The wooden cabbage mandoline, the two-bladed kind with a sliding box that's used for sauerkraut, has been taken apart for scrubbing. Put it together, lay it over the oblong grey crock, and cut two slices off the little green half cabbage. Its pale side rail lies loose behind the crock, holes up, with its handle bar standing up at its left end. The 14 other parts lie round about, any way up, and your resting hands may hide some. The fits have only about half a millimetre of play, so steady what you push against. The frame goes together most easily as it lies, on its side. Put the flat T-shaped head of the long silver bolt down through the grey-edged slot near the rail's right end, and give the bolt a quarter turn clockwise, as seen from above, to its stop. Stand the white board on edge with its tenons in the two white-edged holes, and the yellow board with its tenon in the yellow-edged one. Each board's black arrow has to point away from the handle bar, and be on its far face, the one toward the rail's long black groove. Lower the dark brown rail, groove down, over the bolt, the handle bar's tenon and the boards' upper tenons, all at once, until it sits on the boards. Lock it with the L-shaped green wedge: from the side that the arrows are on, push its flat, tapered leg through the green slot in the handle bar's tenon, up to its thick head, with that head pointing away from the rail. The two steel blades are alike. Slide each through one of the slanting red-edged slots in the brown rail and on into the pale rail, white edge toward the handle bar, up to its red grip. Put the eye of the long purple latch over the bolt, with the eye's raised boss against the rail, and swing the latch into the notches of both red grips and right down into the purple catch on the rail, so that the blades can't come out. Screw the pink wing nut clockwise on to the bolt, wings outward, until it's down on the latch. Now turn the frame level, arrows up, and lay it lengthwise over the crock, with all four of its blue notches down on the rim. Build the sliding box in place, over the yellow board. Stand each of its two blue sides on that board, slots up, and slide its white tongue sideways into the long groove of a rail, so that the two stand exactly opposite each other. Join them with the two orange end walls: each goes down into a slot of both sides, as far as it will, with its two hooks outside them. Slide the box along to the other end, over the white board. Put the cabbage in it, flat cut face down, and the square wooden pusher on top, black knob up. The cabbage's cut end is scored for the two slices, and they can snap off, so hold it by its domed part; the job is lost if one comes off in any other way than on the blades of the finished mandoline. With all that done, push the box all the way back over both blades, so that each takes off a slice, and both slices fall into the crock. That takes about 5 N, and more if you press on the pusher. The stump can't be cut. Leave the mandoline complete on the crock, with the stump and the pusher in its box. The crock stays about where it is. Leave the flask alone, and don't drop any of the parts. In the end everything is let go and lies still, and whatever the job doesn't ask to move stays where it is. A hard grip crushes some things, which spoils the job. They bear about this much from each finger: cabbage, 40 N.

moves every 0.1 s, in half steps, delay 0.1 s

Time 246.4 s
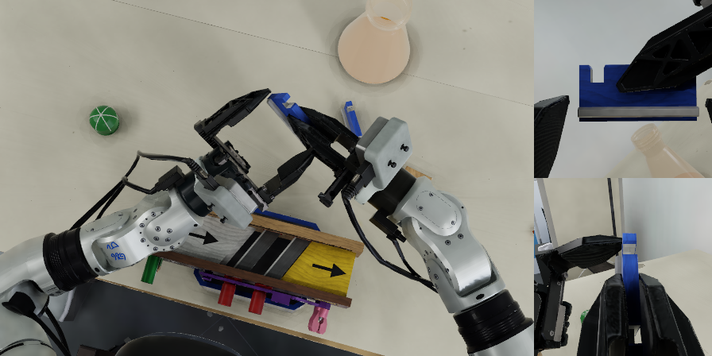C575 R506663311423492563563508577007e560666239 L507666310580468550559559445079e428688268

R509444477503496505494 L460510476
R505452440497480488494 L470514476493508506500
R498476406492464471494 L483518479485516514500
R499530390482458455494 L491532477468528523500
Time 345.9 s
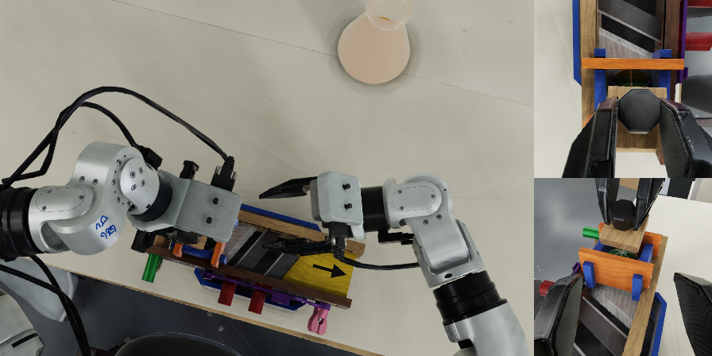C575 R498688287403526496495500600052e555674245 L481690286534593486471497404022e426654277

L508498500
L508498498
L510498498
L510498498
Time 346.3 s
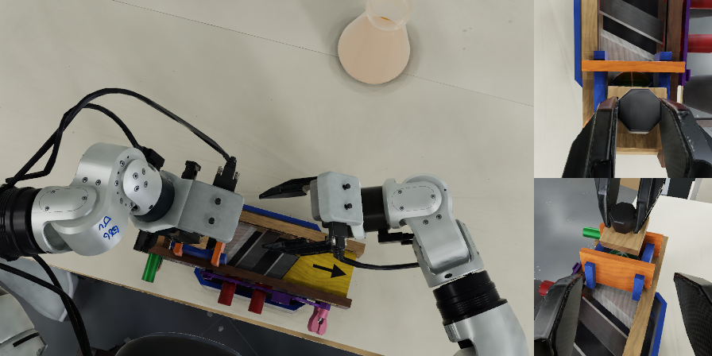C575 R498688287403526496495500600052e555674245 L482691286534593487471497404022e427655278

L510498498502502498490
L510498498499502496490
L506498499497502488490
L504498499496502482490
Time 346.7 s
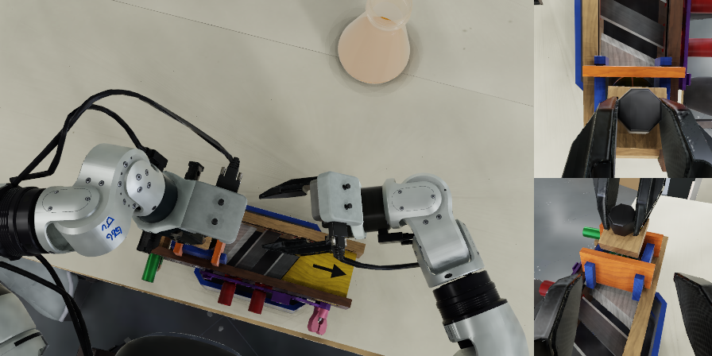C575 R498688287403526496495500600052e555674245 L483691286535593487471497404022e427655278

L502498500495502478490
L502498500497504476490
L502500500498504480490
L500502500497502486490
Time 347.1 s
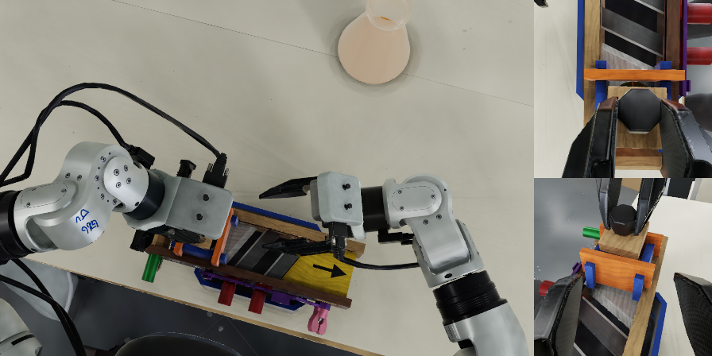C575 R498688287403526496495500600052e555674245 L483691286546587484470498405022e423659275

hold
hold
L500504498
L500504498
